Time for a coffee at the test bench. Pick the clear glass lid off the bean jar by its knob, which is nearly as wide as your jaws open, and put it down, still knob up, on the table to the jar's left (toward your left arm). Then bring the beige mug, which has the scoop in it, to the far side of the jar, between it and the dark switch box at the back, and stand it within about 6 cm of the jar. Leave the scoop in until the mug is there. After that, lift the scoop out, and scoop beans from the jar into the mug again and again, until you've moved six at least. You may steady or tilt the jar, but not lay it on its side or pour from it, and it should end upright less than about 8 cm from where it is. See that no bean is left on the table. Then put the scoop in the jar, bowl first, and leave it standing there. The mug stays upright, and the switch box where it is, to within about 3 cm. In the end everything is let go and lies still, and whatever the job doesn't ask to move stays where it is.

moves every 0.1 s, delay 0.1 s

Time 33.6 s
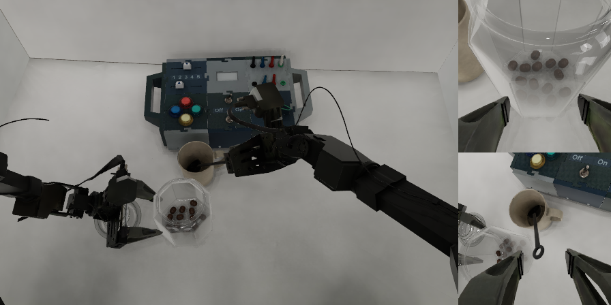C562 R507671339453580536585530544042 L468707321581559503506497400065

R500507498
R500506498
R501505499
R501503499
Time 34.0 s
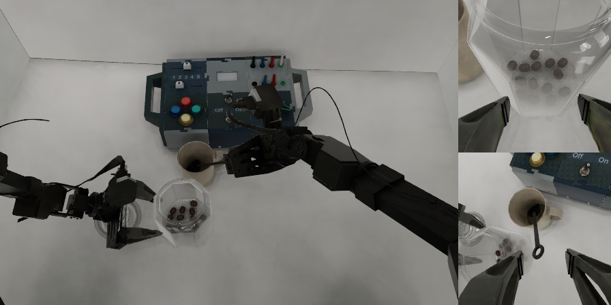C562 R507672339453581536585529544042 L468707320581559503506496400065

R501503499
R501502499
hold
hold
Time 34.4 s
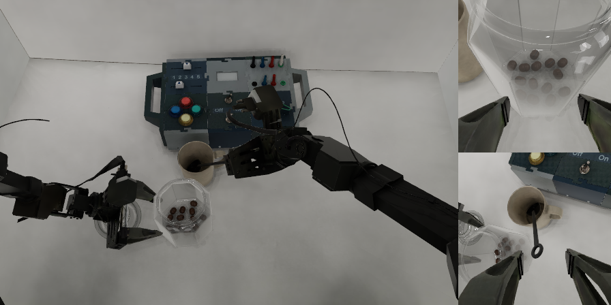C562 R508673339454581535585529544042 L468707320581559503506496400066

hold
R500505498496506503500
R499509497493512505500
R497511496490516506500
R495510497491516506500
R494509498491516507500
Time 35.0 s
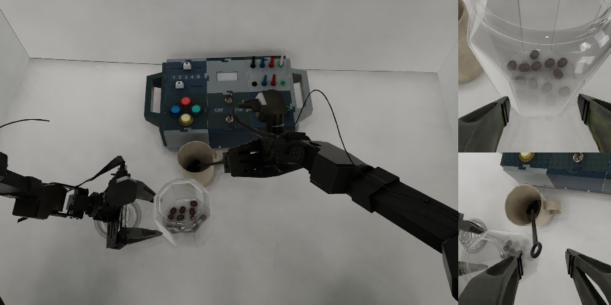C562 R507676338454582535589539525042 L468707320581559503506496400066

R495508499492516507500
R495507501492516507495
R494505503492515507494
R493503506492516508494
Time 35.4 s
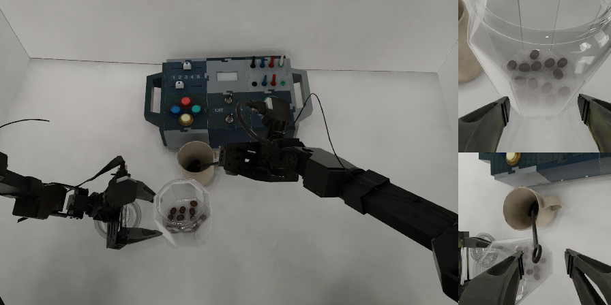C562 R505679337454581536587548502037 L468707320581559503506496400066

R492501508493516508500
R491500509494516508500
R491500508494515508500
R492501508494516508494
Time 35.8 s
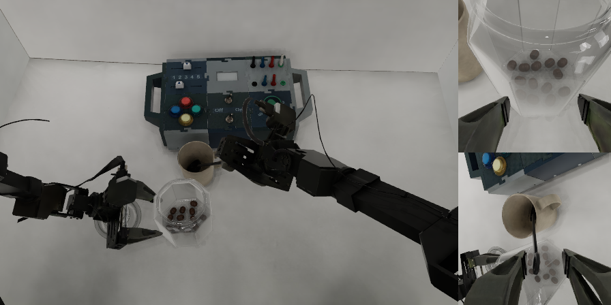C562 R503682339454581537580555478035 L468707320581559503506496400066

R492502507493516508494
R492502506493515508492
R492502506494515508494
R494499506497509505500
